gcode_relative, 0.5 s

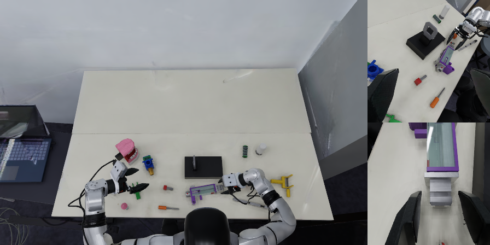R 235 -100 31, -12 70 -70, 99 16 0, 42. L 238 222 209, 35 -83 -43, -74 -53 41, 82. Camera -9 57 1138, 45 0 -89, -2 -100 -1

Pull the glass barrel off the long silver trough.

T1 G91 G1 X-0.9 Y6.8 Z-10.6 A0.0 B0.0 C0.0 S41.3
